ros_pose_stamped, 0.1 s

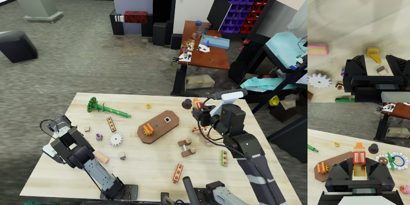R 347 -151 341, 87 24 -42, 27 -96 0, 31. L 261 555 32, 2 1 -100, 44 90 2, 61. Camera -58 76 865, 63 1 -78, 4 -100 2
right_pose: {position: {x: 0.3469, y: -0.1513, z: 0.3411}, orientation: {x: -0.835, y: -0.115, z: -0.534, w: 0.073}}
right_gripper: {position: 0.0311}
left_pose: {position: {x: 0.2610, y: 0.5547, z: 0.0316}, orientation: {x: 0.225, y: 0.974, z: 0.009, w: 0.010}}
left_gripper: {position: 0.0606}

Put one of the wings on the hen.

right_gripper: {position: 0.0000}
left_pose: {position: {x: 0.2558, y: 0.5518, z: 0.0203}, orientation: {x: 0.221, y: 0.975, z: 0.004, w: 0.002}}
left_gripper: {position: 0.0616}
